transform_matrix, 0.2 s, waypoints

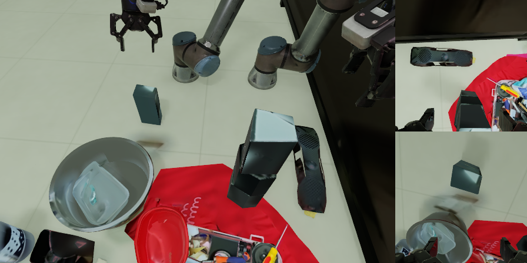R 372 -285 377, 41 -1 -91, -21 97 -10, 88. L 618 229 502, 0 0 -100, 100 -3 0, 88. Camera 957 -23 781, -59 -7 -80, -12 99 0
right matrix: -0.887 -0.205 0.414 0.372 -0.229 0.973 -0.008 -0.285 -0.401 -0.102 -0.910 0.377; gripper: 0.088
left matrix: 0.030 1.000 0.005 0.618 1.000 -0.030 0.002 0.229 0.003 0.004 -1.000 0.502; gripper: 0.088

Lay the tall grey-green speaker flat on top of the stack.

right matrix: -0.794 -0.531 0.294 0.369 -0.555 0.832 0.003 -0.299 -0.246 -0.161 -0.956 0.320
left matrix: 0.035 0.999 0.008 0.617 0.999 -0.035 0.001 0.230 0.002 0.008 -1.000 0.502
